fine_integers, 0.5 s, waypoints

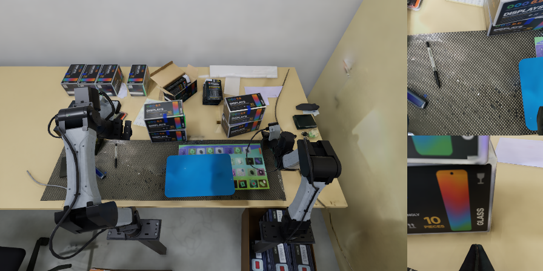R 456 -268 54, 89 30 -34, 32 -95 -1, 0. L 270 352 306, 47 0 -88, -2 -100 -1, 98. Camera -169 30 925, 57 1 -82, 2 -100 0
45644,-26755,5409,-24014,-3830,-16755,0,27038,35155,30551,-30441,388,-7617,9820

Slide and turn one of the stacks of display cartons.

50960,-24682,5004,-23435,-4360,-16822,0,27038,35153,30553,-30442,388,-7618,9820
